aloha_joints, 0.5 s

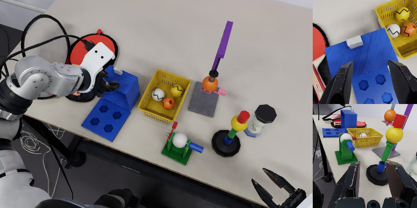R joints -12 -70 26 31 69 -30 75, 279 -215 134, 44 89 -11, 89 -43 17, 31. L joints -62 72 -30 4 -97 78 20, 348 204 156, 65 -16 -74, -32 -94 -8, 44. Camera 74 -59 687, 43 21 -88, 44 -90 0
[-1.082, 1.257, -0.517, 0.067, -1.689, 1.358, 0.350, 0.51, -0.211, -1.221, 0.462, 0.549, 1.198, -0.531, 1.308, 0.37]

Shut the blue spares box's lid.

[-0.947, 1.221, -0.427, 0.048, -1.951, 1.143, 0.762, 0.52, -0.208, -1.223, 0.460, 0.552, 1.200, -0.531, 1.310, 0.37]
